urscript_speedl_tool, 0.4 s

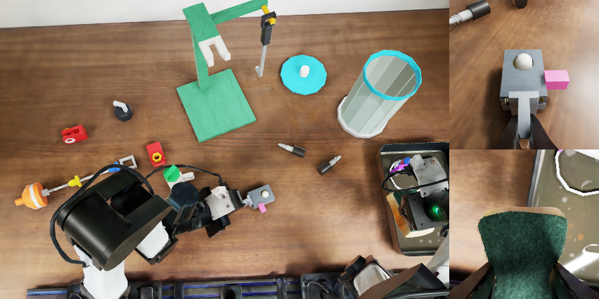R 375 762 163, -5 98 18, 98 1 22, 41. L 23 863 198, 82 47 33, 38 -1 -93, 9. Camera 890, -1 93 36, 100 1 0

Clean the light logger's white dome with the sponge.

speedl(in_tool([-0.056, 0.097, 0.016, -0.01, 0.08, -0.04]), a=5) # right
rq_move(159) # right
speedl(in_tool([0.000, 0.000, 0.000, 0.00, 0.00, 0.00]), a=5) # left
rq_move(255) # left
